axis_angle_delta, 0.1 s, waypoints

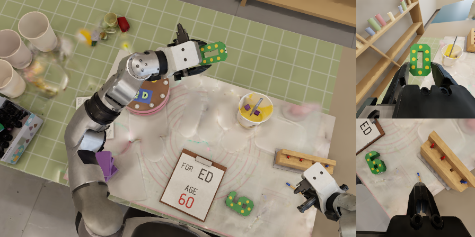R 220 -258 59, 20 37 -91, 81 -59 -6, 0. L 411 58 209, 58 -68 -44, -81 -48 -33, 42. Camera 78 9 924, 24 8 -97, 31 -95 0

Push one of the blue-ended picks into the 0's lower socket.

right position: -0.2 -0.2 -0.2; rotation: -0.74 0.31 -0.60 3.7
left position: 0.0 0.0 0.0; rotation: 0.46 -0.88 0.10 0.8; gripper: 0.0
